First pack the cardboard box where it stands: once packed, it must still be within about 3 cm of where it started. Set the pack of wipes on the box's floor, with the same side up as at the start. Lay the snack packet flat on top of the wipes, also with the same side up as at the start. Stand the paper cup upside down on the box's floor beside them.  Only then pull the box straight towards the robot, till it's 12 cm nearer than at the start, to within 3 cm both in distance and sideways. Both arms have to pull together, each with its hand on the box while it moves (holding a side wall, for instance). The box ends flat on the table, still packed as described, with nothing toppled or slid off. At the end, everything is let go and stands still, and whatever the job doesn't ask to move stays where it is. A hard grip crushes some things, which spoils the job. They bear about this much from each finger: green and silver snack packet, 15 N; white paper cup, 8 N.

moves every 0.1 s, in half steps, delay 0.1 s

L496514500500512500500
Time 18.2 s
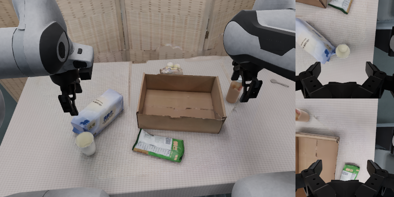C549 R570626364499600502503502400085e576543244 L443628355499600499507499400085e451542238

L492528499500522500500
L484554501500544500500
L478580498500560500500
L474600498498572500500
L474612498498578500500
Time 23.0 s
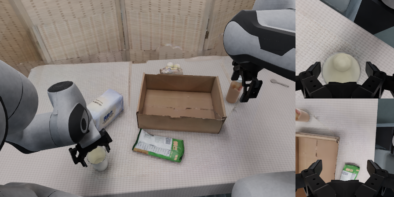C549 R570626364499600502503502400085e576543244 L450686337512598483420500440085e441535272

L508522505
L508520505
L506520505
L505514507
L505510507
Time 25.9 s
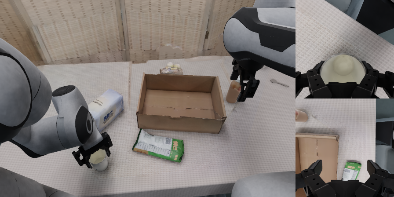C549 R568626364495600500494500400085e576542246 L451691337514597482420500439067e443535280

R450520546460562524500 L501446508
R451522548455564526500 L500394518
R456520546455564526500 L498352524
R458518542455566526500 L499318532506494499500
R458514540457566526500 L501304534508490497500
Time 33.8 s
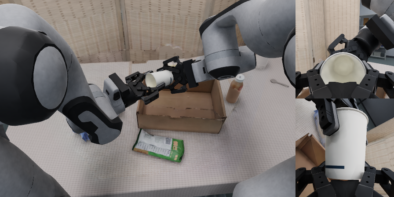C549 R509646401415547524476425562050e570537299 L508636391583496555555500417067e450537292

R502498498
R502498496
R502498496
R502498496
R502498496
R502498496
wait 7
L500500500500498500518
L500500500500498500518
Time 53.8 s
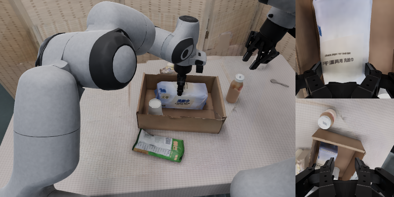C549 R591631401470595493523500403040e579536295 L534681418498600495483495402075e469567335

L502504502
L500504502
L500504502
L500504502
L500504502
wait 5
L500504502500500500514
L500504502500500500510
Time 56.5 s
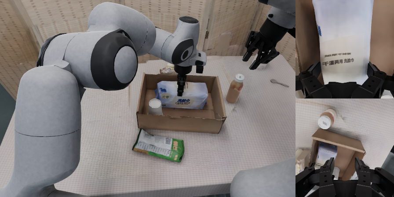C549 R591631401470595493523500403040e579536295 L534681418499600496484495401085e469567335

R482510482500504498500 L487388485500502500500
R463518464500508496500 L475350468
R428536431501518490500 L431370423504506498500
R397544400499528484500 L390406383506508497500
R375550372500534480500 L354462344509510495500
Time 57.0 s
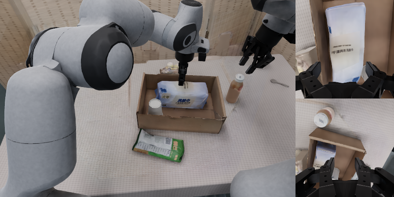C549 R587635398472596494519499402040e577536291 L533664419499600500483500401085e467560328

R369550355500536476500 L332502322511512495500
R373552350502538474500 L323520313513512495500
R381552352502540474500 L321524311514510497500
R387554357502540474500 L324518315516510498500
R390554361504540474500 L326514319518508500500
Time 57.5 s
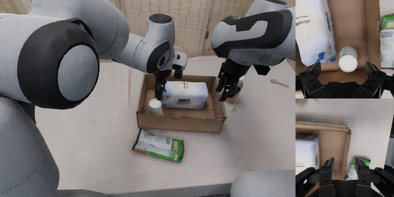C549 R559648372485599496496496400040e571536267 L507664393504600507476508403085e458541301

R388554367504540476500 L331516330520508500500
R386554371506540478500 L332520338520506502500
R405578395505534484500 L362530369518504502500
R427604419505528488500 L395538396514504501500
R460606452503520494500 L436530430510502501500
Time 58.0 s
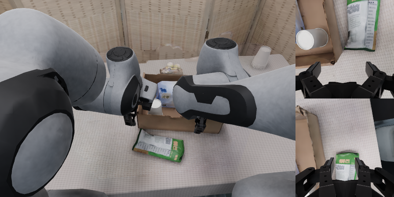C549 R538662350499600500476500403040e568539253 L483669371506599516471517406085e457535277

R482600474500514498500 L462520454
R487570491496512502500 L477508470
R482542498494510503500 L480502476
R480522500494510503500 L478502478
R482508504496508504500 L478502478
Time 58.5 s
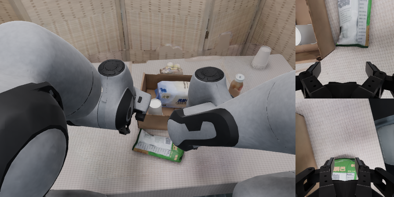C549 R538673346502600502474502404040e566538258 L481671367506598518470519406085e456535273

R481502506496508504500 L482500480
R481500506496508504500 L489496487
R484502504496506504500 L497496494
R486504503496504502500
R492504499
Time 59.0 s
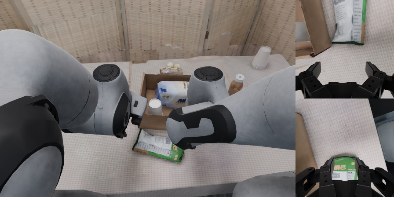C549 R537674347500600501471501404040e566537260 L478671365505598519471520406085e456535270

R496504500 L502502502
L502504502
L502504502
R504498498 L502504502
R504496498 L502504502
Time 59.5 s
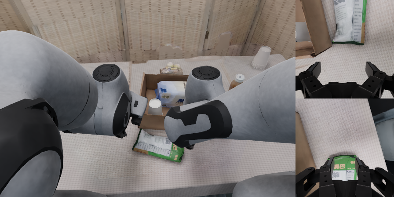C549 R536675347500600500470500405040e565537263 L478671365505598519471520407085e456535269

R502496498 L502504502
R502496498 L502504502
R502496498 L502504502
R502496498 L502504502
R504496498 L502504502
R502516498 L502524504498500500460
R502534496502502500500 L502546504498502500460
R502562496 L501572506498502500460
R502588496 L501594506498502500472
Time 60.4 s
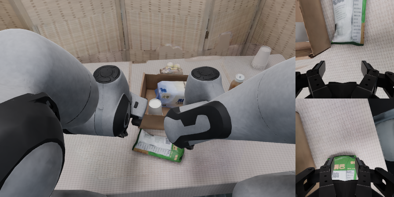C549 R536675347500600500470500404040e565537265 L479673364506598519471520406061e456535273

R503598494 L499598506498502500487
R501598494 L502596504498500500495
R498590496 L506584505
R496578498 L507570509
R492564497 L507556513
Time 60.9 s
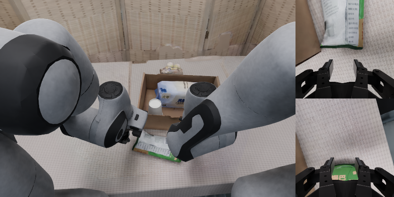C549 R537689347502600501470502405040e562536283 L477689364505598517469518407040e455538294

R488552499 L513546511
R486536501 L519530510
R484530501497502506500 L519522510
R486526503 L517518510
R488526503 L513518509
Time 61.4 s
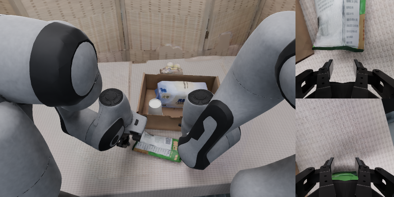C549 R537696346503600500469501405040e564537298 L477697364505598517469517406040e457541304

R490528501499500506500 L513520507
R486532497497500506500 L515522507
R482532494497500506500 L515520507
R479526492497500506500 L517514510
R478520494497498506500 L515510509
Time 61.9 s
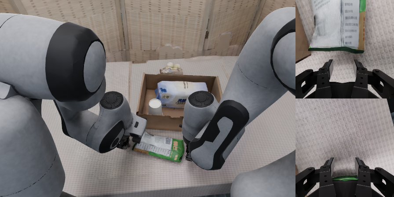C549 R538699347503600501469502405040e566539304 L477700364505598517469517407040e459543308

R480514494497498506500 L515504509
R484512497 L515502507
R484510497 L515500507
R484510495 L515500507
R486510495 L515500507
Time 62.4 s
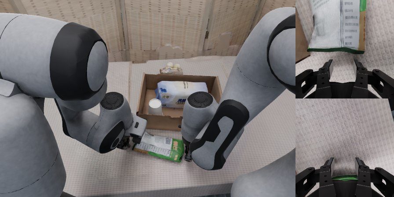C549 R537699347502600501469501405040e566539306 L477701364505598517469517407040e460544309

R490510495 L515500507
R494506497 L515500507
L515500507
L515500507
R502498502 L515500507
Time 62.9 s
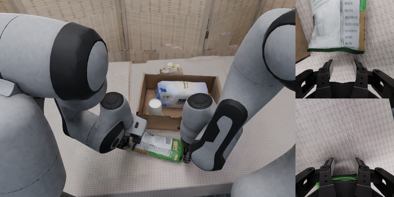C549 R536701346500600499470499405040e566540309 L477701364505598517469517407040e460544309

R502496502 L515500507
L515500507
L515500507
L515500507
L515500507
L515500507
L515500507
L515498507500498498500
L516496505498498500500
L516496505
L516496505
L516496505
L516496505
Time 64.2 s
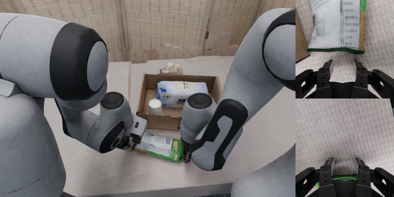C549 R535701346500600499469499405040e566540309 L477701364504599517469517406040e460544309

L516496505
L516496505
R504498500 L516496505
R504498500 L516496505
R504500498 L516496505
R504500496 L516496505
R504502496 L516496505
R504502496 L516496505
R504502496 L516496505
R504502496 L520494504
R504502496 L524490502
R504502496 L524490502
R504500498 L524490502
L524490502
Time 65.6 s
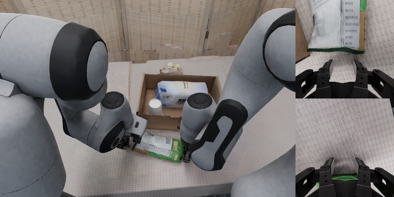C549 R535701346500600500469500405040e566540309 L477701364504599516469517406040e460544309

L524490502
L524490502
L524490502
L524490502
L524490502
L524490502
L524490502
L524490502
L524490502
L524490502
L518480506
L509468507
L511468507
L508470505
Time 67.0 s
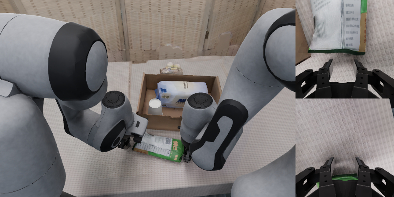C549 R536701347500600500469500405040e566540308 L477700364504599516469516406040e459544309

L506478503
L508488499
L510490497
L510494497
L510498497
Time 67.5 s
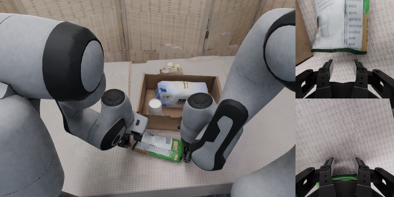C549 R536701347500600500469500405040e566540308 L478699365505599516469516406040e458543308

L510500497
L510502497
L510502497
L510502497
L510502499
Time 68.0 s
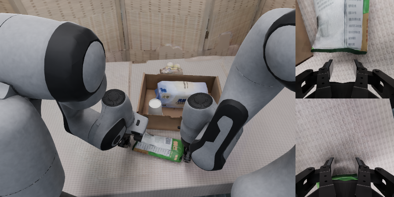C549 R536701347500600500469500405040e566540308 L477699365504599516469516406040e459543308

L510502499
L510502499
L508502501
L504500502
L502500504
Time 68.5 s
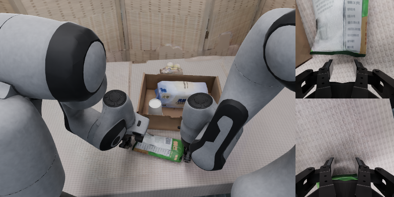C549 R536701347500600500469500405040e566540308 L479700364504599515470516406040e459543308

L501500506
L501500506
hold
hold
hold
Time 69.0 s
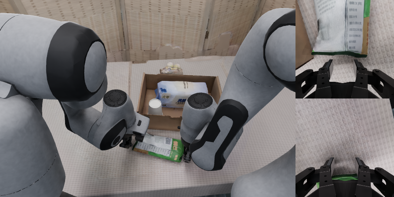C549 R536701347500600500469500405040e566540308 L479700365504599516470517406040e460543308

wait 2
R492500501 L508500497
R486500505 L517500494
R481500506 L523500492
R477500510 L525500490
R477500512 L523500492
R477500514 L517500494
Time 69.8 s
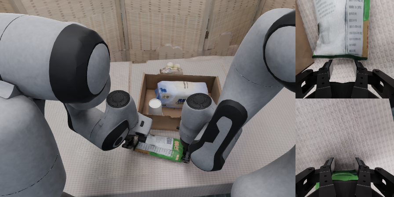C549 R535701346500600500470500405040e566540308 L482700364505599516469517406040e461544308

R476500516 L513500495
R477500514 L513500495
R477500514 L510500497
R477500514 L510500497
R477488514 L509488495
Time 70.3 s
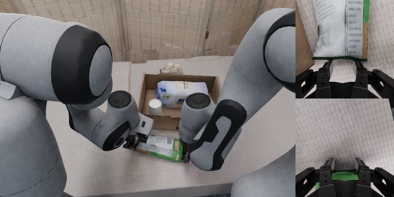C549 R535701346500600499470500405040e566540308 L482700364505599516469517406040e461543307

R477474514 L509474493
R479444514502496500500 L507444491500496498500
R482418516506492503500 L505414486500494498500
R484386517508490501500e462474288 L504376482500494500500
R483358514510488501500e473484250 L502346474502496500500
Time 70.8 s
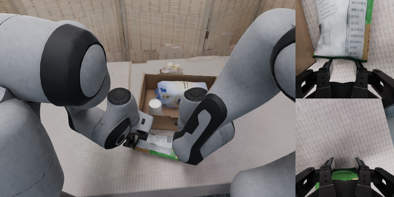C549 R534696346500600495468495405040e564538298 L482696365505599515473516405040e459542303

R479338512512486501500e491502234 L498330462502496500500
R473328512514484501500 L492328453
R478334524514486501500 L496334461504496498500
R485346535510486503500 L505346470502496498500e460504301
R499392558505490507500 L520392496502496498500e486506388
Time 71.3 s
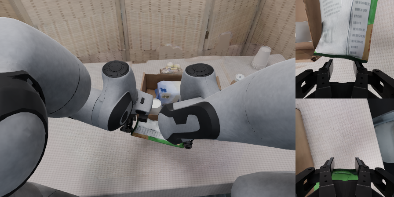C549 R534671347503600498475499403040e561538260 L482670365503599516478516404040e451535275

R511434579501490506500 L534434521
R518470592500492504500 L542470542498498498500
R523494601496494504500 L547496555494494497500
R522506605493494505500 L548510565490494497500
R520514608493494505500 L548516569490494499500
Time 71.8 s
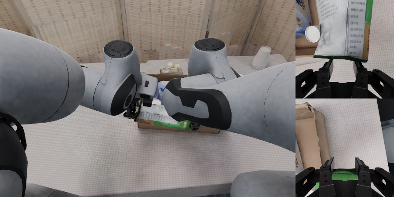C549 R539658358503600503479503402040e561540254 L486657372503598520480520404040e450535267

R520520612493494505500 L547518575492494499500
R519520614493494505500 L547516577492494501500
R517520614495494508500 L545512577494496501500
R519520616495494508500 L547508577496496502500
R521522616497494506500 L547506577
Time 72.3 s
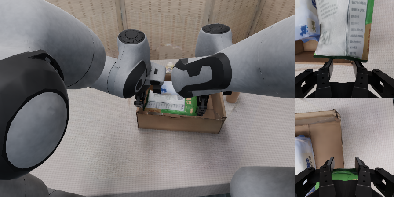C549 R547659374503600501482502402040e561536272 L493660386503598518484519403040e455536284

R519522614497494506500 L547504575496496502500
R521524614497494506500 L547502575496496502500
R521526616497494506500 L549500577496496502500
R523526615497494506500 L549500575496496502500
R520528608497494506500 L548498569
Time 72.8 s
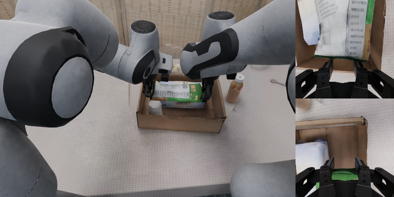C549 R554659390502600501485501401040e566535288 L500662401502598518486519403040e458539298

R517528596497494506500 L545498558
R512528584498494504500 L540496548496498500500
R510526569 L537494536
R507524559 L534490527
R502522544 L529486515
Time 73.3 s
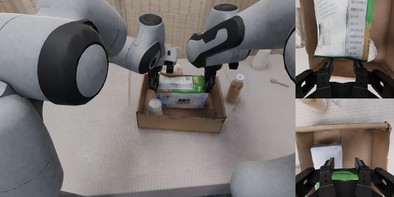C549 R558660403501600501487501401040e571537301 L505664412502598518488518402040e460544309

R500520538 L527484511
R501520536 L528484507
R500520538 L527484509
R502522538 L529484509498500502500
R504524541 L529484511
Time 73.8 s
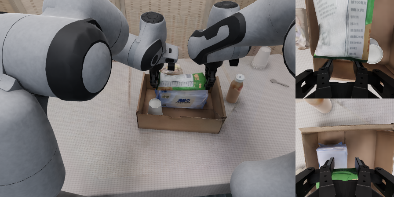C549 R559660406501600501487501401040e572538303 L506664415502598518489518402040e461545312

R502526538 L529484509
R501526532 L526484504
R497524528 L524484500
R496524524 L520484496
R494522522 L521482494
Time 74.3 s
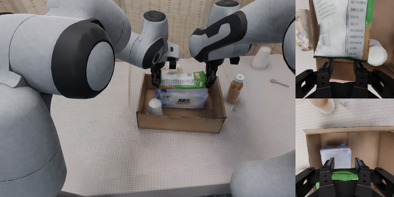C549 R560661408501600501487501401040e574539306 L507665417502598517489518402040e462547313

R494522522 L521480494
R494522520 L521480494
R493520513 L519482494
R489514509 L517486494
R487508505 L515490491
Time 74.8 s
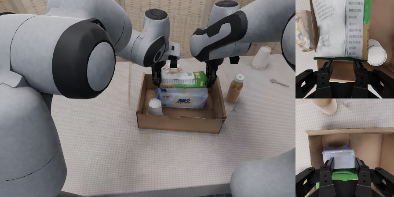C549 R562663411501600500488500401040e575540309 L507664418501599517489517402040e462547313

R486502503 L515490491
R486500501 L515490491
R486500501 L515490491
R486500501 L515490491
R486500501 L515492491
R486500499 L515492491
R486500499 L515492491
R486500499 L515492491
R486500499 L515492491
R486508499 L515502489
R486516499 L517512490
R488528497 L517526490
R488536497 L519536490
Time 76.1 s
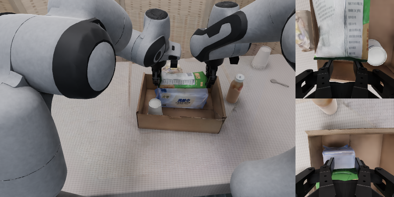C549 R562664411501600499489499401040e575541310 L508664417500599517489516402040e462547314

R488542499 L519542492
R490542501 L519544494
R488538501 L518540496
R488534499 L516534496
R488524497 L512520497
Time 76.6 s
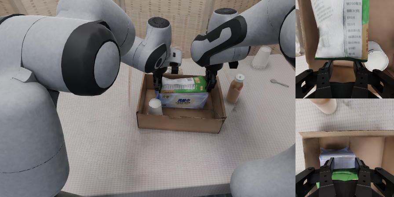C549 R563671411500600498490498401040e577542314 L509673416500599515489515402040e463549317

R488514497 L508508499
R496508496506504501500 L500500500
R505504494506504499500 L494496499
R511504493 L490496499
R511504491 L490496497
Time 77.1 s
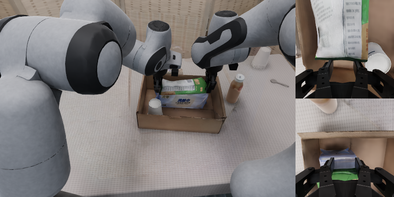C549 R563672411500600498490498401040e578543316 L509674417500599515489515402040e464550319

R515506489 L484496497
R519506488 L480498496
R525506486 L476498496
R530506485 L470498495
R528506484 L470498495
